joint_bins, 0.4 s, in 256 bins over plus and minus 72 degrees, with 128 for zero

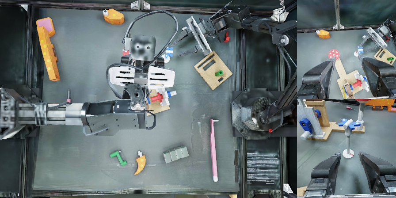R joints -68 33 24 76 80 -147, 246 -146 54, -47 83 -28, 87 49 -1, 38. L joints 1 22 -30 -134 -91 95, 156 -9 287, 73 -9 -68, -6 -100 7, 49. Camera 10 10 846, 5 -6 -100, 1 -100 6

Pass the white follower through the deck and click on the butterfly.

128 128 128 128 128 128 154 128 142 116 128 128 128 201
